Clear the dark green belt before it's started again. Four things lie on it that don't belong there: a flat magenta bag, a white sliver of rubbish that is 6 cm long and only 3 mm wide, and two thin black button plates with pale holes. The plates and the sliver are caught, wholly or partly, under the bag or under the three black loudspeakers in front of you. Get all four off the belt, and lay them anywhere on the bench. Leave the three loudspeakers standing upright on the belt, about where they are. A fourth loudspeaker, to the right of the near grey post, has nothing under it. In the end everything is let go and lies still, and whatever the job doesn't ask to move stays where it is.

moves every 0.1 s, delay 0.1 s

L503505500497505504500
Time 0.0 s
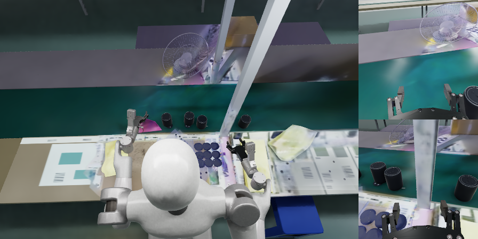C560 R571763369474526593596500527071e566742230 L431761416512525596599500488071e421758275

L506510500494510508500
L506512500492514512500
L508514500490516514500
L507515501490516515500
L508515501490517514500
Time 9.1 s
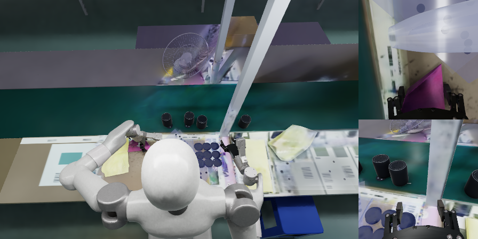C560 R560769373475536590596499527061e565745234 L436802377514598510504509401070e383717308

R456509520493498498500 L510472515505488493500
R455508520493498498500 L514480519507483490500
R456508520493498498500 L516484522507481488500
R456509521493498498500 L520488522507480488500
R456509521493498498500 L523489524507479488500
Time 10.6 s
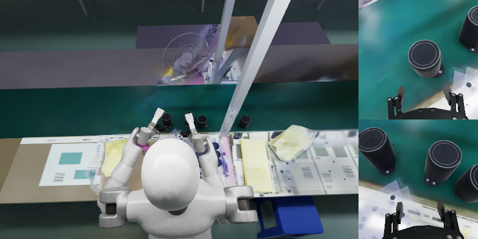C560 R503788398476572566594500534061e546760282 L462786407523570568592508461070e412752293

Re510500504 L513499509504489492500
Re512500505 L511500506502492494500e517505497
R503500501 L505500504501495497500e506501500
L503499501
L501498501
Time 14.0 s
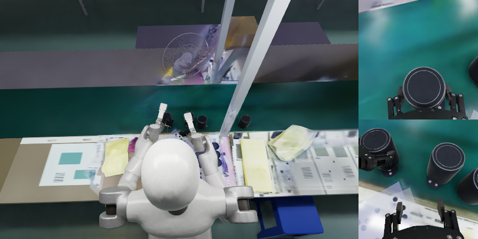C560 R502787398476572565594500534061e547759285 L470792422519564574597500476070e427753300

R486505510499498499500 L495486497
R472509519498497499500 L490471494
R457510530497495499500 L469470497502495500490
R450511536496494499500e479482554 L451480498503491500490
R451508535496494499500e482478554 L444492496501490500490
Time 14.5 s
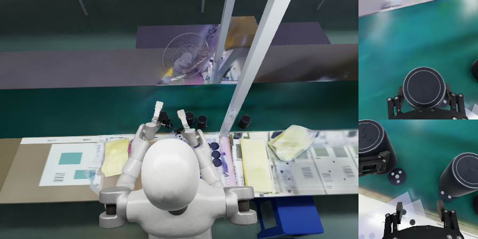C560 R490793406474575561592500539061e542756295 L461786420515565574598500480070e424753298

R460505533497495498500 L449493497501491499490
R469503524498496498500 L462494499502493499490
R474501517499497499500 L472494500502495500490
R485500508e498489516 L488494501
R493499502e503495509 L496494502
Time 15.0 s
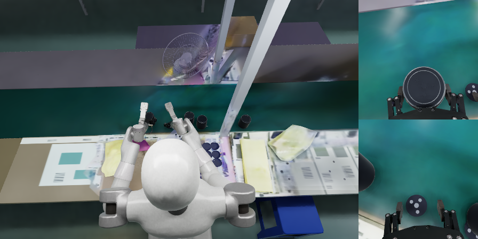C560 R474797418472579555589500545061e534747313 L441785419506565576600500492070e418754293

R503500502 L501494502
R502501501 L502494502
L502494502
L501496501
L501497501
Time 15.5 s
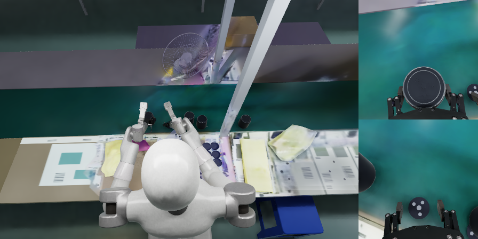C560 R474796419472578555589500545061e535746315 L440784419505565576600500493070e418754293

hold
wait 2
R500513499
R500526499
R501526497
R501518497e507498505
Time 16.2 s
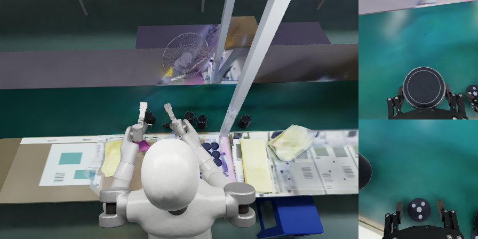C560 R474802419472578556589500545061e535746315 L440784419506564576600500492070e418754293

R500513499e508497507
R504511502
R502506501
R500503499
R500503498
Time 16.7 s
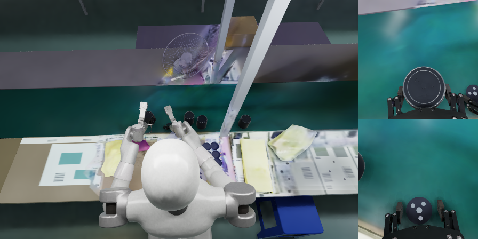C560 R474807419472578556589500545061e537746316 L440784419506564576600500492070e418754293

R500503498
R500503498
R500503498
R500503498
R500503498
R500503498499500500477
R500503498499500500477
R500503497499500500485
R500503497499500500494
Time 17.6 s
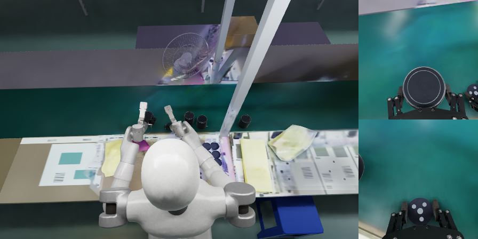C560 R474807419472578556589499545044e537745317 L440784419506564576600500493070e418754293

R500503497499500500494e503499502
R500503497499500500494
R501503497499499500504
R501503497
R501503498
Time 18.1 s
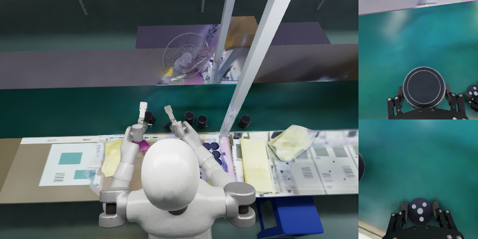C560 R473807419472578556589500545044e538745317 L440784419506564576600500493070e418754293

R501503498
R501503498
R501499498
R501494498
R503478497 L516500500500503500490
R505462499 L533501501500506500490
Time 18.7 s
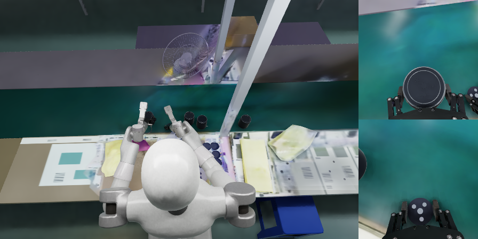C560 R474805417472579554589500546044e540746316 L441784419506564576600500492070e418754293

R525467486503504501500e529514483 L551502501499509500490
R544481472505508502500e543524463 L558503501499511500490
R558496462505508501500 L553507502500510500490
R557497459504507502500 L542512503500507500490
R560497463503508501500 L525518503499504500490
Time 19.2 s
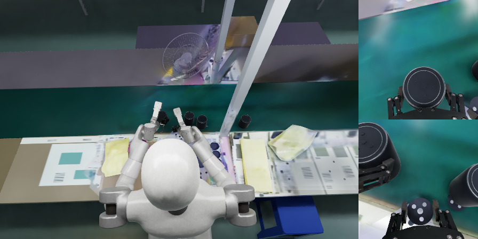C560 R490794406475575561593500538044e553753302 L465785420517564575597500478070e424753298

R562498467502509501500 L513521503
R564500474501511500500 L502520501
R566500478501513499500 L502517499
R566499480501512500500e530494464 L501510499e495498502
R566499480500512500500e532490466 L501506498e494498502
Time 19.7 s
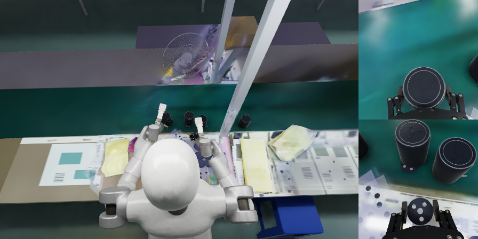C560 R521793392486573567598501520044e569756279 L469792421519564575597499476070e426753300

R570499482500513499500 L499504499
R567498483501513499500 L499504499
R568499486501512499500 L499504499
R568499489500511499500 L499504498
R568499493500512499500 L499503498
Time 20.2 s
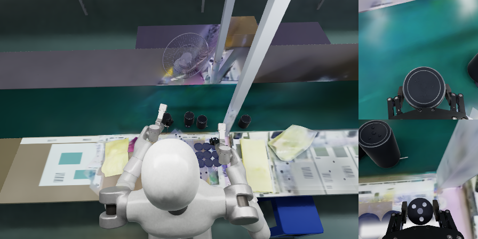C560 R554793384500573568600501499044e580751264 L470792421519564574597500475070e425753300

R566499495501513499500 L499503498
R544513497501508500500 L499503499
R523525498 L499503499
R509528499 L499503499
R503524500 L499503499
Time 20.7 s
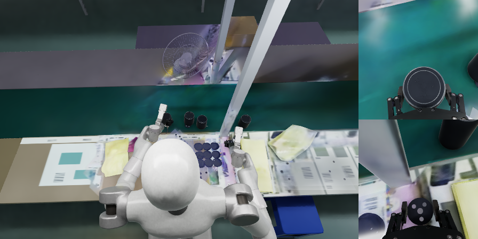C560 R576802382509573568599501486044e585747258 L470792421519564574597500475070e425753300

R500512501 L499503499
R500501502 L499503499
R500499502 L499503499
R500499502 L499503499
R500498502 L499503499
R500498501 L499503499
R500498501 L499503499
R500498501 L499503499
R500498501 L499503499
L499503499
L499503499
L499503499
L499503499
L499503499
R500500501500500500514 L499503499499500500514
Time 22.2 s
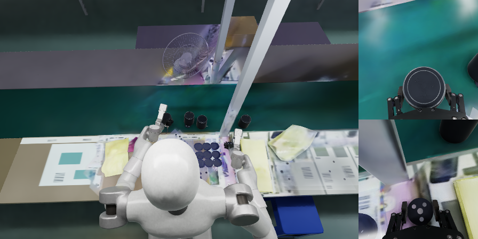C560 R576805382509573568599500486044e585747259 L470792421519564574597500475070e424752300

R500500500500500500514 L499503499
R500500500500500500511 L499503499
hold
hold
hold
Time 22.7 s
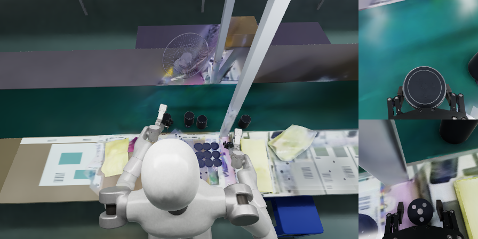C560 R576804382509573568599500486057e585747259 L470793421519565574597500475071e424752300

hold
R500487500
R499473500
R483470502500498499500 L500483500
R466476503500496499500 L500468500
R447485507501494501500 L516462497502504500500
R440491510501493502500 L531465492502508500500
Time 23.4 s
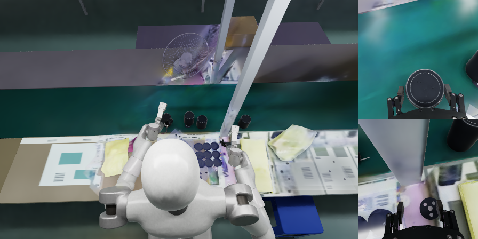C560 R568795382508573567599498489057e583749261 L470787420519565573597500474071e424752301

R440495517500493502500 L551482487501514499500
R444495524500494501500 L563495485501518499500
R452495526500495501500 L558508489500517500500e500491516
R458495525500495501500 L551512495500515500500e502490519
R470496520500496501500e492502527 L536511499501511501500
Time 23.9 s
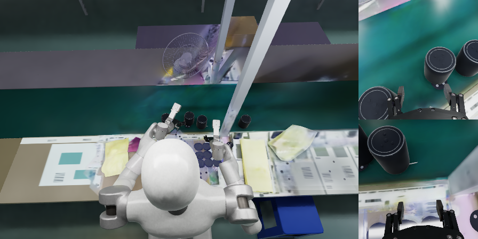C560 R542793390500574567600499500057e573755273 L494783415537565567588500452071e425750305

R477497516e497500522 L528508499500508500500
R490497510 L516504499500504500500
R496498504 L507499500
R498499501 L503498500
R498500500 L503498500
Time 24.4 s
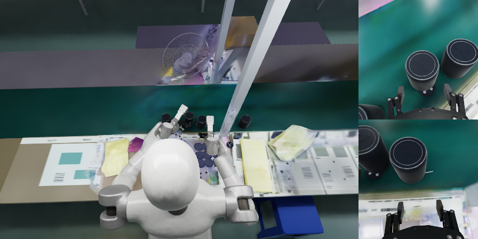C560 R535793395498574567600500503058e571756280 L502787414542565563583500444071e427748309

R498500500 L503498499
L503498499
L502498500
L502498500
hold
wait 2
